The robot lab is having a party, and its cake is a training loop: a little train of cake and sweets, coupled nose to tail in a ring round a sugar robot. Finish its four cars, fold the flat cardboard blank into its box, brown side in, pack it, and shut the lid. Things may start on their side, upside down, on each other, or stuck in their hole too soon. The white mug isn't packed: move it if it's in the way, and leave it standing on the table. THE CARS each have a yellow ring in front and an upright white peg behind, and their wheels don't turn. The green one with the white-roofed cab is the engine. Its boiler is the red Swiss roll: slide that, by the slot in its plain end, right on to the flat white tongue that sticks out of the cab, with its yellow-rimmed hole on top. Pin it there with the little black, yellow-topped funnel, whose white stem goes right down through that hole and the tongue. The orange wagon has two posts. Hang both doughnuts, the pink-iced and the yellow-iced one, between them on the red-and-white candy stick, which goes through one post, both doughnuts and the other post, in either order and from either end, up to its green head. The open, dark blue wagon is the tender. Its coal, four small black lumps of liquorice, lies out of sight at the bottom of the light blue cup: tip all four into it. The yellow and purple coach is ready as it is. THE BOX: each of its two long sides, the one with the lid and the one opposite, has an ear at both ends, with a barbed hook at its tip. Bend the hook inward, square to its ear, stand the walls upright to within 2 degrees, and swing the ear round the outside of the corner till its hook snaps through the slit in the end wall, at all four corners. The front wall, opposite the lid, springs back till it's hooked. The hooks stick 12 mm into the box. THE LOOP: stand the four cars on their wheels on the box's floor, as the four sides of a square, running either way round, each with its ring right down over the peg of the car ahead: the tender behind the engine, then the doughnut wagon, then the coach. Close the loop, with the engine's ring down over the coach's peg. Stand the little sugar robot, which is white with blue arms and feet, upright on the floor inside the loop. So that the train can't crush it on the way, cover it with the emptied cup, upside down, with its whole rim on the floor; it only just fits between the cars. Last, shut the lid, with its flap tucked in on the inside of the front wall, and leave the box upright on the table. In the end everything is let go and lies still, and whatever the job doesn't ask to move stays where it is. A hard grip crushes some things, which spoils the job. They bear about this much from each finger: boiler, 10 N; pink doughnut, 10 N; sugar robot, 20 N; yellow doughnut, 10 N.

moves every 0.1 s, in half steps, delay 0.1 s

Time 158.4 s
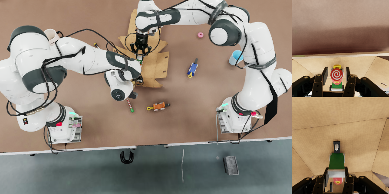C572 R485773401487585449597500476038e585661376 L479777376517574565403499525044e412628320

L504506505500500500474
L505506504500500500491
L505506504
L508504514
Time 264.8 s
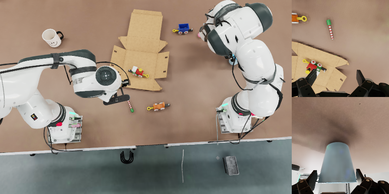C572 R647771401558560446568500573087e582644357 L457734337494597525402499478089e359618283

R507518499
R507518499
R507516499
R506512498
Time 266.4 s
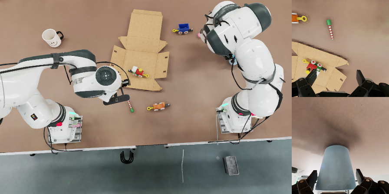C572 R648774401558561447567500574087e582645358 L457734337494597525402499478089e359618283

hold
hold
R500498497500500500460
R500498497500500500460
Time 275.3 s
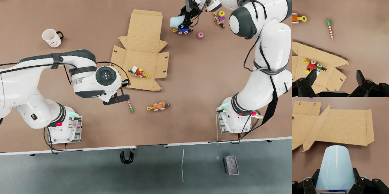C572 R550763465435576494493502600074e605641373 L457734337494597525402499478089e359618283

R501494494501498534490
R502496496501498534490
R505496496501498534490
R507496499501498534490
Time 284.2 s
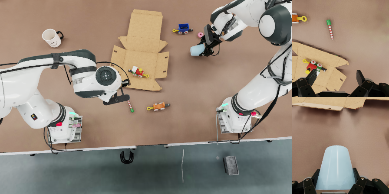C572 R584776418449586496492500600074e618623353 L457734337494597525402499479089e359618283

R496532501
R495534504
R494534505
R492530509
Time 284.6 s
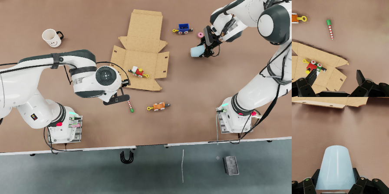C572 R585778416450586495491501600074e618624354 L457734337494597525402499479089e359618283

R491524512
R491520515501504504490
R489518516501504504490
R489516516501504504490
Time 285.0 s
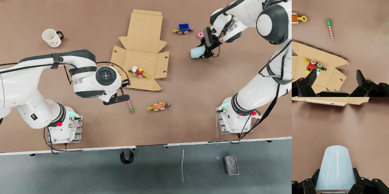C572 R585779416450586494490501600074e617624355 L457734337494597525402499479089e359618283

R489518516
R491516515
R493514511
R495510506
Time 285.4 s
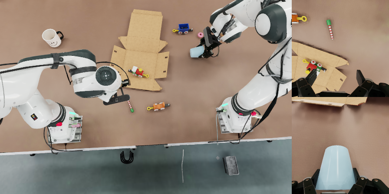C572 R584780417449586495492500600074e617625356 L457734337494597525402499479089e359618283

R498510501
R500510497
R500510497
R500510497
R500510497
R502510496
R502510496
R502510496
R502510496
R502510496
R502510496499498498514
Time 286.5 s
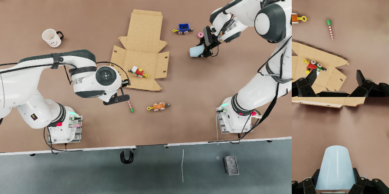C572 R584780418448585496492500600074e617626357 L457734337494597525402499479089e359618283

R502510496499498498514
R502510496499498498514
R500510497499500498510
hold
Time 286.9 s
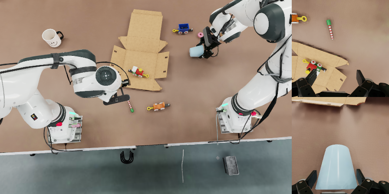C572 R584781418448585495492501600088e616626358 L457734337494597525402499479089e359618283

R500496503
R500490503
R500488503
R501490502
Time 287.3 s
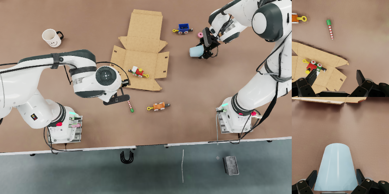C572 R584783418448586494492501600088e616627359 L457734337494597525402499479089e359618283

R502490499
R502490499
R517466499
R530444500
R544424498
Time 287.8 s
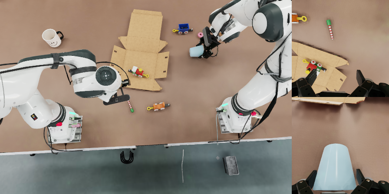C572 R584781419448585496492500600088e616626358 L457734337494597525402499479089e359618283

R553412490
R540430479
R522454473494498502500
R511478469493496501500
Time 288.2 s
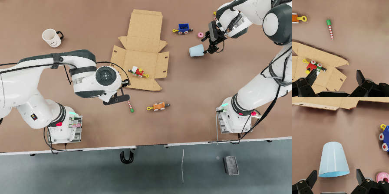C572 R590771422448585499493497600088e621622351 L457734337494597525402499479089e359618283

R505496468492496499500
R505502474490496497500
R504500476490496497500
R504498482493498498500
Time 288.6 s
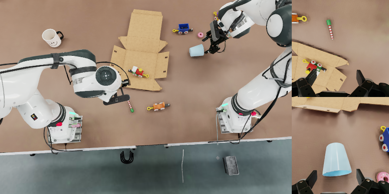C572 R591770420447585498493498600088e623621349 L457734337494597525402499479089e359618283

R503496490
R502496493
R499496496
R499496498
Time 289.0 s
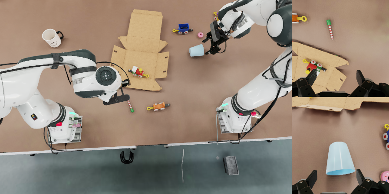C572 R591770418448585495492501600088e623621349 L457734337494597525402499479089e359618283

hold
hold
hold
hold
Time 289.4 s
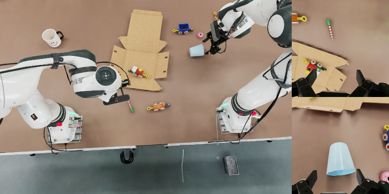C572 R591769418448585495492501600088e623620348 L457734337494597525402499479089e359618283

hold
hold
R496490508502500499481 L526512495496500498500
R494478515500500497481 L554524488493502498500
R489466521500500497482 L578536483490502497500
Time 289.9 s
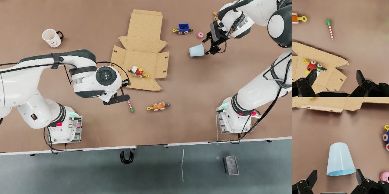C572 R591769418448585495492501600080e623620347 L458734337494597525402499479089e360617284

R479456542501500494500 L592548479488500497500
R470450559502500493500 L600554478488498497500
R463450569504500492500 L601554483488498497500
R457458579503500490500 L602552484488498497500
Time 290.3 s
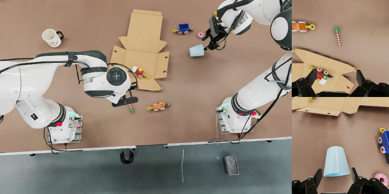C572 R589763422452587495492501600069e624619345 L469739333496598520402500480089e371615292

R455466586501500489500 L602550482488498497500
R451472591500500487500 L602546482488498497500
R450484595500500487500 L602546479489500496500
R448498599499498486500 L601544477488500494500
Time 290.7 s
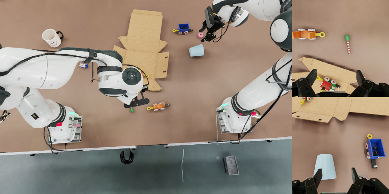C572 R583755433457590497493499600069e623619344 L482746331496599514402499480089e385616304

R446510603498498484500 L601544477488498494500
R458522583497498487500 L577532481491498495500
R457530584497498487500 L578532480491498495500
R455534588497498487500 L581530477491500495500
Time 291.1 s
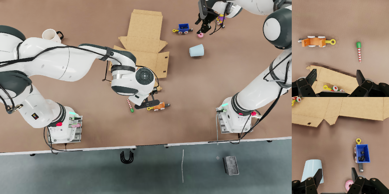C572 R577751444463593498493499600069e619622349 L494752329497600509402498480089e396620314

R453532592497498487500 L586530474491500495500
R457530582497498490500 L575526472491500495500
R462540572498498491500 L569524472492498496500
R469546562498498491500 L559522475492498496500
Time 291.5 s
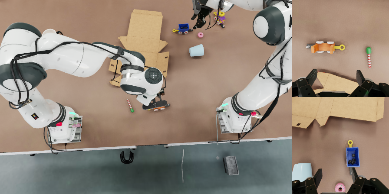C572 R572752453468595499493499600069e614625355 L503756328498600505402499481089e404624320

R474550555497498492500 L554516478495498496500
R475548550497500492500 L548512480
R477544543498500494500 L541508484498500497500
R479542539 L533506484
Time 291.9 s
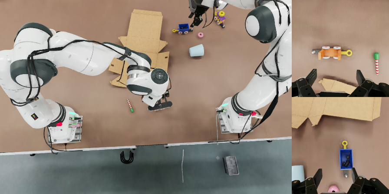C572 R569755459471596499493499600069e611629360 L510760326499600502402499481089e410628324

R481538535 L530502487498500497500
R483538533496498495500 L527502486
R485538532 L527502486
R483538531 L527502486499498498500
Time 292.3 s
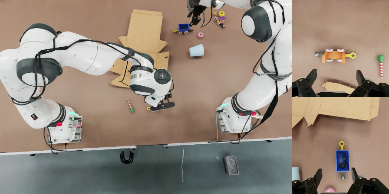C572 R568756462472596499493499600069e609631363 L513761325499600500402499481089e412630326

R485534527 L521500488
R489532521 L517496489
R491530517 L513494490
R491528515 L510492490
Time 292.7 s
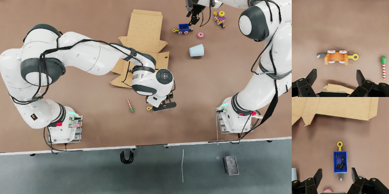C572 R567758464473596499493499600069e608633364 L515762325499600500402499481089e414632326

R491526515 L508492491
R491526515 L507492489
R493526513 L505492491
R496522511 L504494492
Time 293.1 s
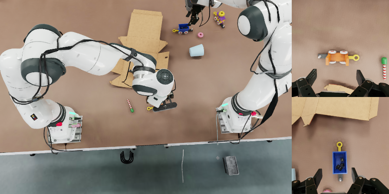C572 R566759464474596498493500600069e607634366 L516762324500600500402500480089e414632326

R498512507 L502496496
hold
R499494498
R499490496
